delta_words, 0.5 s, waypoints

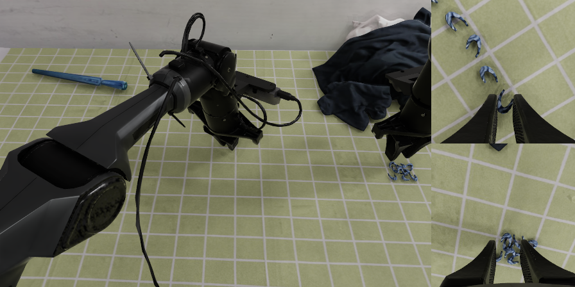R 327 487 431, -1 100 4, 98 0 21, 24. L 22 499 471, 15 96 22, 82 0 -57, 12. Camera 525, -1 73 68, 100 1 0

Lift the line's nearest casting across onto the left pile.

R up 6 tipaway 0 open 1 L left 1 up 15 near 1 tipaway 1 close 12
